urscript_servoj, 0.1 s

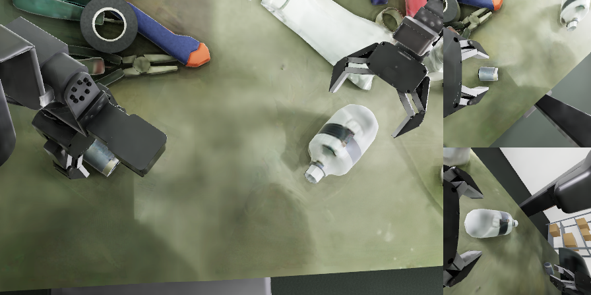R joints -64 -46 93 -68 -32 -22 93, 334 -208 46, -67 41 -62, 68 68 -29, 107. L joints -44 66 -71 -123 -9 14 -72, 291 177 39, -18 -25 -95, -79 61 -1, 69. Camera 151 181 721, 20 -24 -95, -4 -97 24
servoj([-1.1161, -0.7968, 1.6196, -1.1810, -0.5530, -0.3861, 1.6273]) # right
rq_move(0) # right
servoj([-0.7738, 1.1454, -1.2428, -2.1435, -0.1630, 0.2519, -1.2567]) # left
rq_move(91) # left

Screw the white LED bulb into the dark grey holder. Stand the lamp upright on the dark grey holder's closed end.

servoj([-1.0977, -0.8074, 1.6400, -1.2326, -0.5308, -0.3679, 1.5775]) # right
servoj([-0.7550, 1.1265, -1.2623, -2.1229, -0.1857, 0.2502, -1.2363]) # left
rq_move(92) # left
